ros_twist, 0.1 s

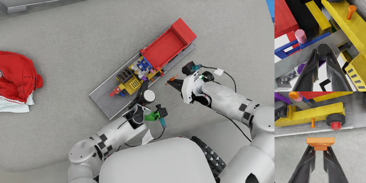R 295 -135 83, 50 59 -63, 43 -81 -40, 9. L 308 -54 74, 79 -44 -43, -22 44 -87, 10. Camera 204 9 1023, 9 -3 -100, -22 -97 1

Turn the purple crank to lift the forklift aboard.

right_twist: {linear: {x: 0.000, y: 0.000, z: 0.000}, angular: {x: 0.00, y: 0.00, z: 0.00}}
right_gripper: {position: 0.000}
left_twist: {linear: {x: 0.000, y: 0.004, z: -0.001}, angular: {x: 0.00, y: 0.00, z: 0.00}}
left_gripper: {position: 0.000}
